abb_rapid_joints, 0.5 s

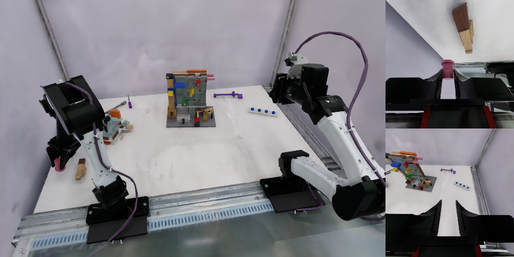R joints 2 23 43 -33 0 0, 215 -298 283, 97 3 -22, 3 -100 0, 36. L joints 32 93 64 -59 -18 56, 178 511 93, -16 26 -95, -42 -89 -18, 27. Camera -472 137 727, 76 -14 -63, -17 -98 0
T_ROB_R: MoveAbsJ [2.1,22.8,43.3,-33.1,-0.1,0.1], vmax, fine, tool0;
T_ROB_R: g_MoveTo 36.1;
T_ROB_L: MoveAbsJ [32.0,93.4,63.5,-59.5,-17.6,56.0], vmax, fine, tool0;
T_ROB_L: g_MoveTo 27.0;

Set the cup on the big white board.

T_ROB_R: MoveAbsJ [1.5,22.8,43.1,-34.4,-1.2,-0.3], vmax, fine, tool0;
T_ROB_R: g_MoveTo 36.7;
T_ROB_L: MoveAbsJ [17.3,87.3,68.3,-56.8,-25.4,44.3], vmax, fine, tool0;
T_ROB_L: g_MoveTo 0.0;
